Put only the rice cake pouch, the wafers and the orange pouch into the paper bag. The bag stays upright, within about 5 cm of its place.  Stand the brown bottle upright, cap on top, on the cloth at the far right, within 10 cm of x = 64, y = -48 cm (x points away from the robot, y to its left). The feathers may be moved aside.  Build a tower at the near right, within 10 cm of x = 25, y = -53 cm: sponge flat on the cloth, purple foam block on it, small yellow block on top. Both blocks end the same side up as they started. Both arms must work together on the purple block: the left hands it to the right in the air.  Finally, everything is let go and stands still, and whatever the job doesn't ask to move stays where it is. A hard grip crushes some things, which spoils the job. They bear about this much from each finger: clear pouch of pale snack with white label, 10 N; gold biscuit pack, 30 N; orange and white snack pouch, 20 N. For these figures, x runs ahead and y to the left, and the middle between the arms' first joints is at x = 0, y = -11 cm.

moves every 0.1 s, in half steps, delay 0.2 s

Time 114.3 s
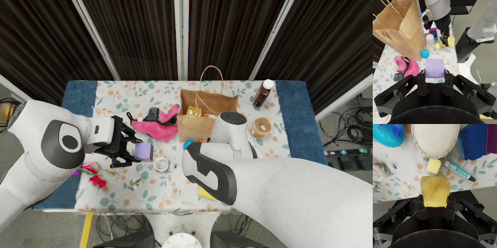C567 R521699275488591460597503477057e548554223 L462666297556583500500500400045e427552194

R690468478504488490490 L599490485
R687480478505488491490 L599490485
R684496475505490491490 L599490488
R682508475505492491490 L600490489
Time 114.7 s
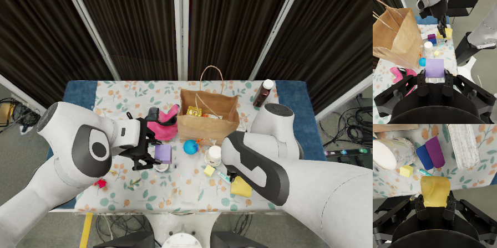C567 R549694277490591461598503482057e553552216 L478665295555583500500500400045e428553193

R673526481505492491490 L573492495
R668546487507494493490 L545494501
R640570494504494493490 L521498506
R617586497503494491490 L510498510496496496490
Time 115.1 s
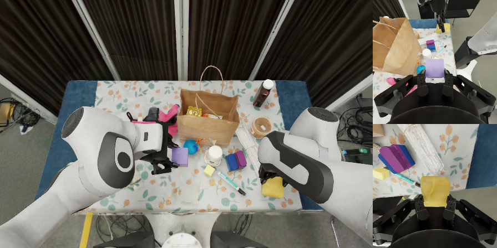C567 R576695275491593464599503484057e558553217 L490664292555584501500501400045e429553193

R579592500500494492490 L509500508496496496490
R550592500497494492490 L507500507
R525574499496494493490 L504502507
R513558498497494494490 L503504506
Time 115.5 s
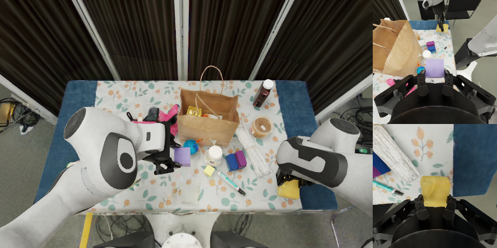C567 R593707275492594467599503485057e564556229 L491663292556583502501501400045e429553193

R508538500498494496490 L504506504
R504526501 L503506503
R501510501
hold
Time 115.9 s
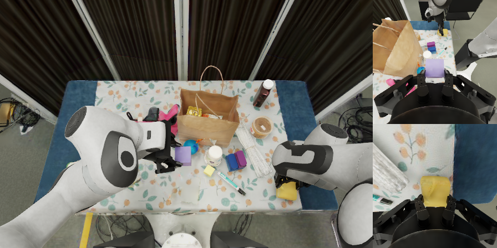C567 R595718275494593465599501486057e567560240 L492663293556583501502500400045e430552194

hold
L497496497
R500500503503498497528 L497496497
R499500501503498497528 L497496497
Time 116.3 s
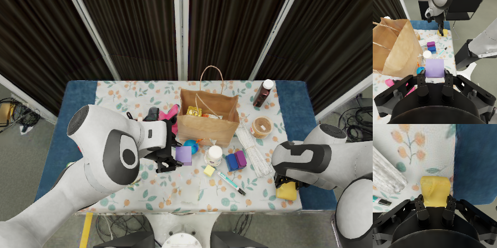C567 R595718275494593465599501486057e567561241 L492664294556583500502499400045e430552195

R500500500501498496528 L497496497
R498500496500500497518 L497496497
R498496493499502499506 L497496497
R498496493 L497496497
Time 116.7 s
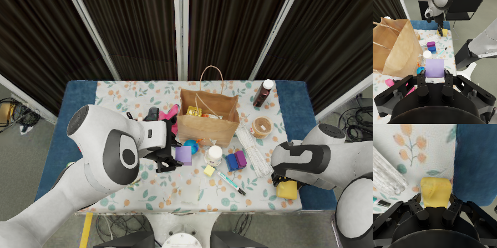C567 R595719276495594466599501488082e567561242 L492664294556583500502499400045e430552195

R498494493 L497496497
R497494494 L497498497
R496494496 L497498497
R496494496
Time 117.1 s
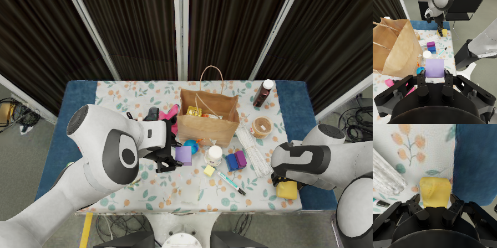C567 R595719275496594466599500487085e568561242 L492664293556583500502499400045e430552195

R497494497
R499494499
R499494499
R499494499
R499494499
R499494499
